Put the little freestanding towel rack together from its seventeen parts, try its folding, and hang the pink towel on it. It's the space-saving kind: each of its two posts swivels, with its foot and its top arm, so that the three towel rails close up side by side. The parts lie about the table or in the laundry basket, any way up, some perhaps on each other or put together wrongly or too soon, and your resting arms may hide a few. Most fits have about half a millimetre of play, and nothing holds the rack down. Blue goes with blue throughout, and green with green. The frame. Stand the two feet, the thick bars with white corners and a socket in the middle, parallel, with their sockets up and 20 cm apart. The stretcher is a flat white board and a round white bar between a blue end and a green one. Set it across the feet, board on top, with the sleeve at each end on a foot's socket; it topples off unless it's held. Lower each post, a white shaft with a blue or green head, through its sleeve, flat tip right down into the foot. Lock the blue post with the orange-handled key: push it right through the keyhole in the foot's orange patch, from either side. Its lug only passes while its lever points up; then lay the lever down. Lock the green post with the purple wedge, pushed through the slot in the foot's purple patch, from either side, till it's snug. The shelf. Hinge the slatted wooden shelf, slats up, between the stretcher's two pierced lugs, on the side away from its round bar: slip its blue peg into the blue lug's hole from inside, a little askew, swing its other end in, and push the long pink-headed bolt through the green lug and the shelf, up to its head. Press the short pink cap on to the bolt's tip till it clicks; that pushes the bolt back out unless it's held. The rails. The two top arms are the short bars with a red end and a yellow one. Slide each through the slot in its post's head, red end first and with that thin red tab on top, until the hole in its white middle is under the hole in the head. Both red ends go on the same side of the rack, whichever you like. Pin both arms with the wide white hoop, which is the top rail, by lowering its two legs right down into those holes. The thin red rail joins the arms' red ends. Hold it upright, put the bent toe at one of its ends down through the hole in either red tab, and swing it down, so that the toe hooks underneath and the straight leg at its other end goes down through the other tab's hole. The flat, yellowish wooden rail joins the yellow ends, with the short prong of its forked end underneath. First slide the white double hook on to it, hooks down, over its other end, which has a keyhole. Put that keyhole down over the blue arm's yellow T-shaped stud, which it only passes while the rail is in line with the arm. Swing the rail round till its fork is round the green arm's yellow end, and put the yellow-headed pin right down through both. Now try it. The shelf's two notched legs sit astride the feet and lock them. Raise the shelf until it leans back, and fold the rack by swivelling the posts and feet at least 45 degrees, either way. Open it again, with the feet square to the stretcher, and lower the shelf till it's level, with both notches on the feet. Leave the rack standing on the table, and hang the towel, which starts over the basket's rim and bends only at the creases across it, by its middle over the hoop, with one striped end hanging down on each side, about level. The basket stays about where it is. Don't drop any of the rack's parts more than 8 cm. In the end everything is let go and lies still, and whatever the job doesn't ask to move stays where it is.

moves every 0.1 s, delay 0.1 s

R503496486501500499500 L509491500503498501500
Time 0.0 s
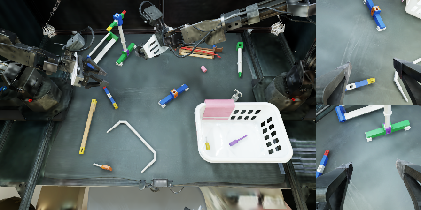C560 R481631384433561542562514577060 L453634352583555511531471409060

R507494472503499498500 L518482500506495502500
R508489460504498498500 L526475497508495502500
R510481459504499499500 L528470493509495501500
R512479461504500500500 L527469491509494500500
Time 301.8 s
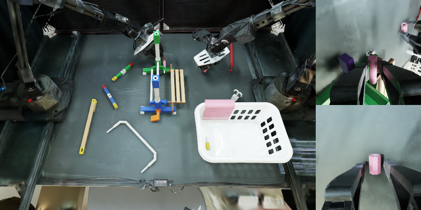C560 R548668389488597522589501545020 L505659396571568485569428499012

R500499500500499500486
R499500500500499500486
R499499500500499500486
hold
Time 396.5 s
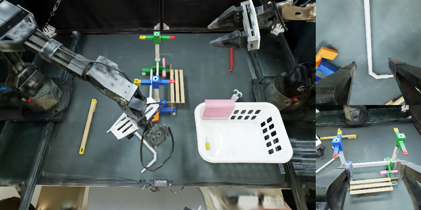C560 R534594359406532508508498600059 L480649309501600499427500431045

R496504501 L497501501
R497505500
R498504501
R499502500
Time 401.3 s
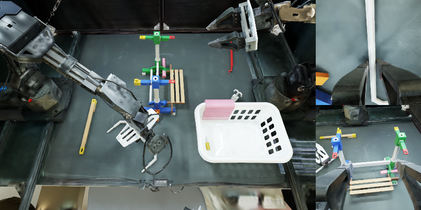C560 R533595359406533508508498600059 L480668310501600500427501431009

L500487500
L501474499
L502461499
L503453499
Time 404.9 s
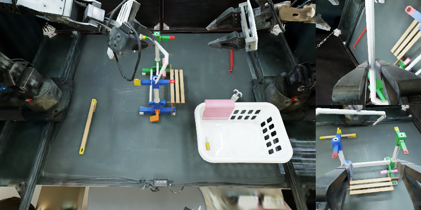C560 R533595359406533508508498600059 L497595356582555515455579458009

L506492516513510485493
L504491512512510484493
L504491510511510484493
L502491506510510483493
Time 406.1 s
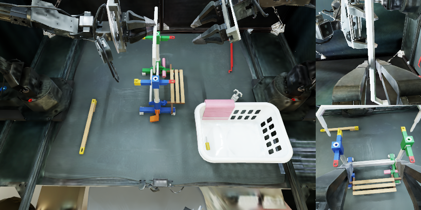C560 R521593359413550504505501600059 L497588361600501497499600500009

R484489502501500496500 L500511503
R486491503501501496500 L501508503
R487490503501501497500 L501508504
R489490502502500498500 L501506503
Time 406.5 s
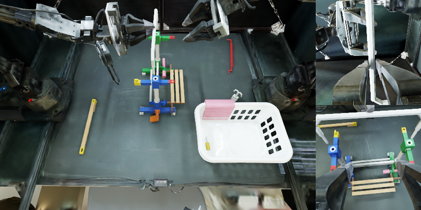C560 R515592360418557505506501600059 L496589361600498496502600500009

R490490502501500499500 L501507503
R491490501501500499500 L501505503
R491489500501501499500 L501503501
R492490501 L500502501
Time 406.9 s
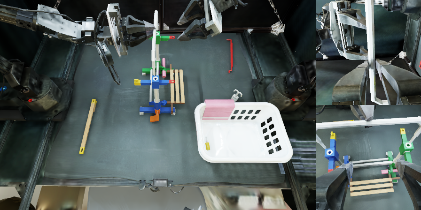C560 R512592362421561506508500600059 L497590362600499496501600499009

R493490500501500500500
R496490500
R498489499
R499489498
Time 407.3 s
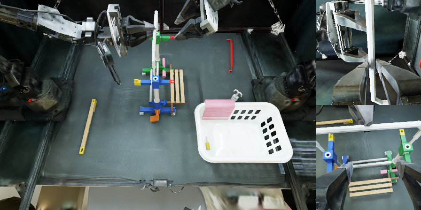C560 R510592362422563507509500600059 L497591362600499496501600499009

R499490498
R499489498
R500492499
R500494499
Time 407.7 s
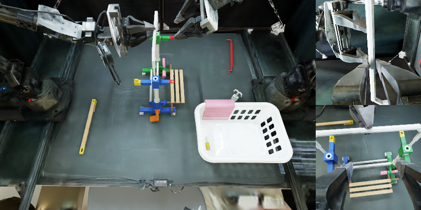C560 R510591362422562507508500600059 L497591362600499496501600499009

R501495500
R501496499
hold
hold
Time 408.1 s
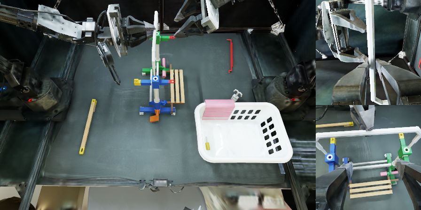C560 R510590362421561507508499600059 L497591362600499496501600499009

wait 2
L501502500
L501504502501498500493
L501506501
L501503500
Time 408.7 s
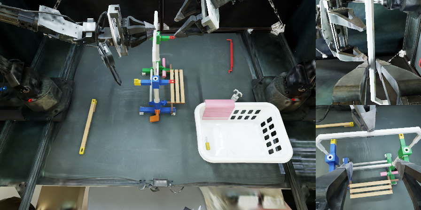C560 R510590362421561507508500600059 L497592363600499498501600500009

L501502497
L501500496
L501501496
L501500496
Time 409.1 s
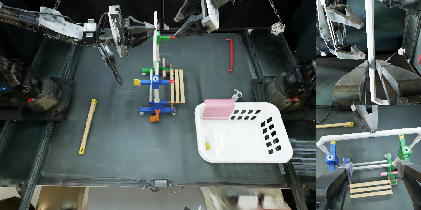C560 R510590362421561507508500600059 L497592363600499499501600500009

L501501496
L500500496
L500500498
hold
hold
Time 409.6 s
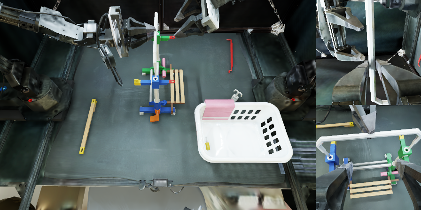C560 R510590362421561507508500600059 L497593362600499498501600500009

hold
L500502500
L500503500
L500504500
L500506500
L500505500
L500505500
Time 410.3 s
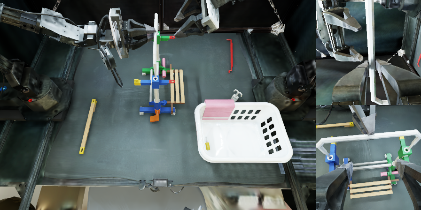C560 R510590362421561507508500600059 L497594362600499498501600500009

L500505500
L500506500
L500504499
L500502500
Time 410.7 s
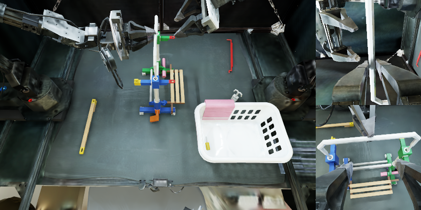C560 R510590362421561507508500600059 L497595362600499498501600500009

hold
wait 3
L500505500
L500508500
L501510499
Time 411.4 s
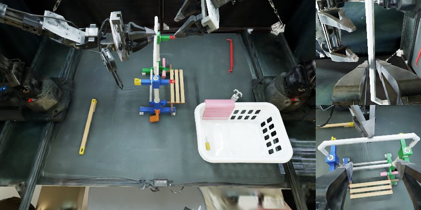C560 R510590362421561507508500600059 L497597362600499498501600500009

L501510500
L500507500
L500506500
L500506500
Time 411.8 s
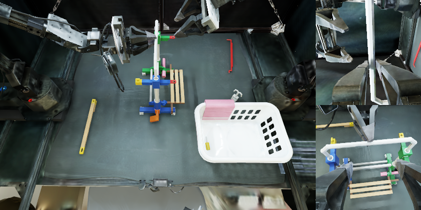C560 R510590362421561507508500600059 L497600362600499498501600500009

L500507500
L500506499
L500505500
L500503500
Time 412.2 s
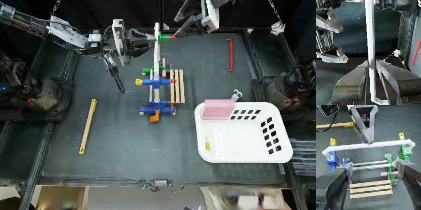C560 R510590362421561507508500600059 L497602362600499498501600500009

hold
hold
hold
L499501500500500500514
L499500500500500500510
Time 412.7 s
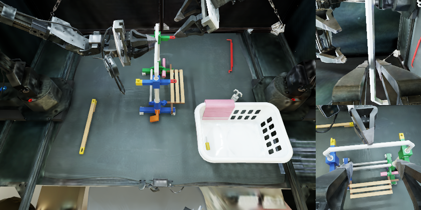C560 R510590362421561507508500600059 L497603362600499498501600500010

L500500500500500500507
hold
hold
hold
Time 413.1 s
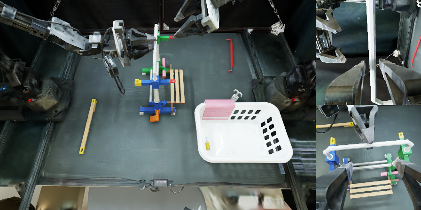C560 R510590362421561507508500600059 L497603362600499498501600500018

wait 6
R505510510506498496486 L487500500
R510521520511495492486 L475500501
R510520519510496492492 L477497501
R512521522510496491500 L480496502494499501500
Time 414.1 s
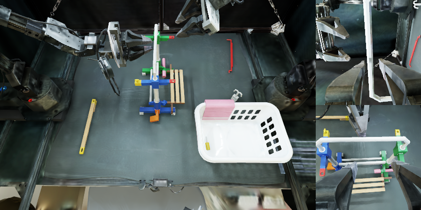C560 R512593365424564509504491600047 L493603361600500497500600500018

R514525522512494489500 L481497500487499503500
R512520519510495492500 L486498499489499503500
R514521520509495491500 L489498499488499504540
R517523522511493489500 L491498497484499505540
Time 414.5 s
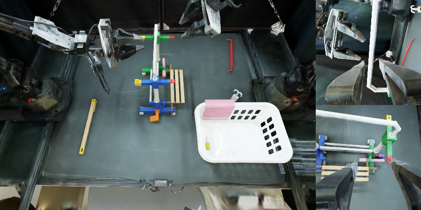C560 R516600372430570513495478597046 L487602361600502498497599488025

R514520518508495491500 L493498497487499504529
R516520518508495490500 L493498496487498504509
R520524519510493488500 L492497496484498505500
R517520517507494490500 L494498496487498504500
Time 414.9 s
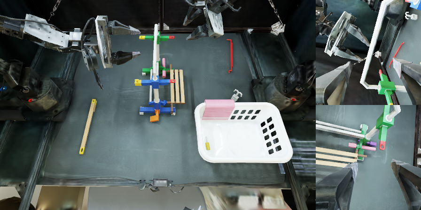C560 R521608379438576516484467593046 L485601360600507499493595470059

R519520517507493490500 L494497497487498503500
R522523518508491488500 L492497497484497504500
R519519515506493490500 L494496497487498503500
R521519515505493490500 L493495497487497503500
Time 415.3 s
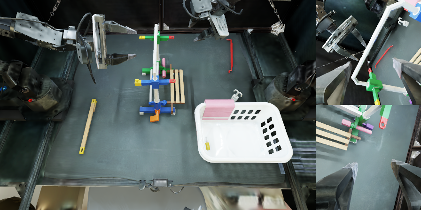C560 R528615385446582518470461587046 L482601359599512501490587453059

R524523516506491488500 L492495497484497504500
R520519513504493490500 L494495498487497503500
R522519512504492489500 L494492499487497502500
R526522513505490487500 L493492498484496503500
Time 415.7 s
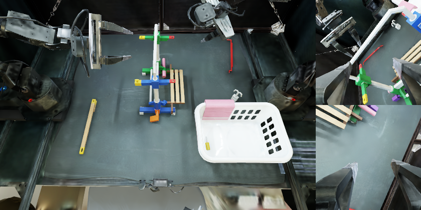C560 R535621390454587519456459580046 L479601358599517502488577437059

R522518511504492490500 L494492498488497502500
R524518510502491490500 L493492498488496502500
R529522510502488487500 L492492498485495502500
R524518508501492490500 L494492499488496501500
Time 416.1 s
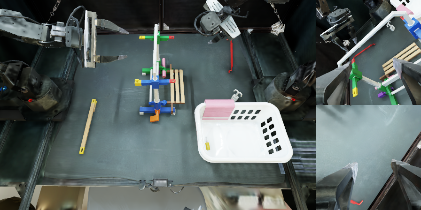C560 R543627394463591519440461570046 L475600357598521504489564424059

R526518507501491489500 L493492499487495502500
R530521507501488488500 L490491499484494502500
R525517505500491490500 L493493498487496502500
R526517504499490490500 L492493499487495501500
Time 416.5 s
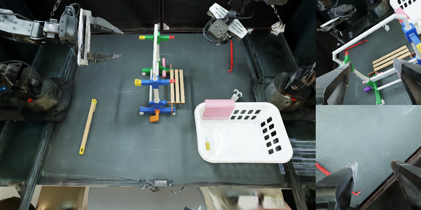C560 R552633398473595517427468561046 L471599357597525506492549413059

R530520503499487488500 L490493499484494502500
R525516502499491491500 L493492499488495501500
R527516501498490491500 L492493499488494502500
R532519499497486489500 L489492500486493502500
